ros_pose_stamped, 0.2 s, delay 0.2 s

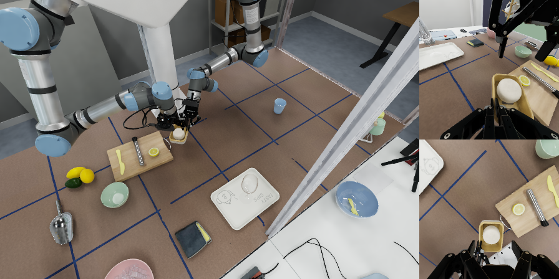R 335 -133 208, -14 12 -98, -67 -74 0, 88. L 312 -47 126, 43 -53 -74, -68 -72 12, 8. Camera 1066 -398 1074, -51 34 -79, 56 83 -1
right_pose: {position: {x: 0.3352, y: -0.1327, z: 0.2075}, orientation: {x: -0.928, y: 0.361, z: 0.086, w: 0.033}}
right_gripper: {position: 0.0878}
left_pose: {position: {x: 0.3116, y: -0.0471, z: 0.1255}, orientation: {x: 0.873, y: -0.325, z: 0.313, w: 0.186}}
left_gripper: {position: 0.0078}

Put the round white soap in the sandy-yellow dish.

right_pose: {position: {x: 0.3450, y: -0.1409, z: 0.2180}, orientation: {x: -0.928, y: 0.361, z: 0.087, w: 0.034}}
left_pose: {position: {x: 0.3116, y: -0.0471, z: 0.1255}, orientation: {x: 0.873, y: -0.325, z: 0.312, w: 0.186}}
left_gripper: {position: 0.0003}
